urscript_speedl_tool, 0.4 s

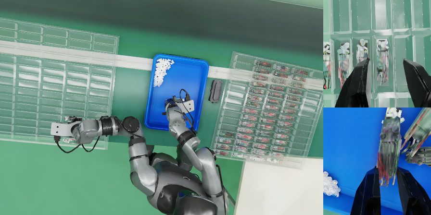R 147 962 -147, 5 99 14, 16 13 -98, 20. L -279 926 -218, -52 85 8, 17 1 99, 37. Camera 991, 11 98 -17, 99 -11 0

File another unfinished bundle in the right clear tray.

speedl(in_tool([0.006, -0.006, -0.087, 0.00, 0.00, 0.00]), a=5) # right
rq_move(255) # right
speedl(in_tool([0.000, 0.000, 0.000, 0.00, 0.00, 0.00]), a=5) # left
rq_move(134) # left
